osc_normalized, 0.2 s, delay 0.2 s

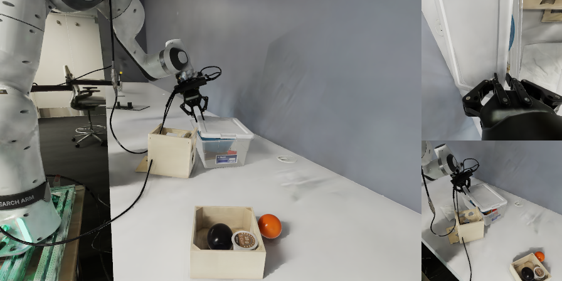R 602 286 126, 30 -12 -95, -90 29 -32, 29. Camera 225 -662 366, 40 86 -32, 91 -41 3

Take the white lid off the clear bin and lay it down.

[0.047, -0.028, 0.115, 0.000, 0.000, 0.000, 1.00]
